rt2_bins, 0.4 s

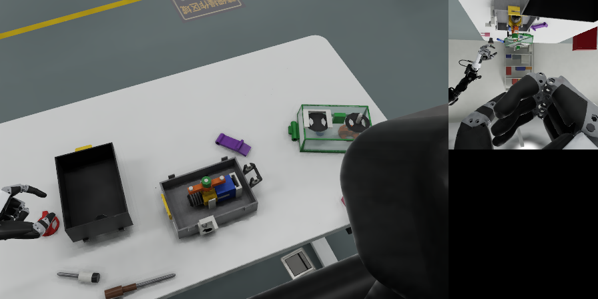R 356 -322 99, 83 -24 -51, -27 63 -73, 28, tips -68 112 187, -76 166 204, -73 119 151, -92 124 140, -112 129 130. L 439 322 243, 14 -95 -28, 99 15 0, 39, tips 48 109 185, 52 184 195, 53 126 143, 74 131 135, 94 134 126. Camera -26 173 968, 51 -22 -83, -39 -92 0

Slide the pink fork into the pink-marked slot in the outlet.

0 125 129 123 153 140 118 183 128 128 128 128 128 128 128 128 128 128 128 128 128 128 128 128 128 128 128 128 128 130 128 128 128 128 128 128 128 128 128 128 128 128 128 128 128
